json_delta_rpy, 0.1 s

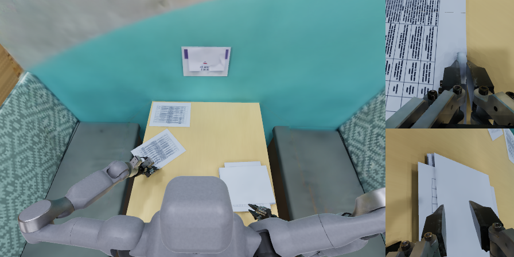R 193 -259 97, 57 57 -59, 66 11 74, 30. L 423 248 10, 40 -47 -78, -76 -64 0, 9. Camera -83 -5 1198, 56 4 -83, 4 -100 -2

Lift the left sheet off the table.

{"left": {"position": {"x": 2.3, "y": -1.1, "z": 2.5}, "rotation": {"roll": -0.1, "pitch": -0.3, "yaw": -0.1}, "grip": 0.00}}
